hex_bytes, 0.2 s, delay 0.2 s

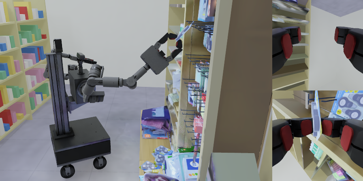R 293 226 1674, 74 -60 32, 66 73 -17, 2. L -500 651 2764, 85 31 41, -43 -1 90, 106. Base. Camera 1394, 0 34 94, 100 0 0

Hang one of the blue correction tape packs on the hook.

80881280C7FB7FA7FFFFF800800800800800800000800800800
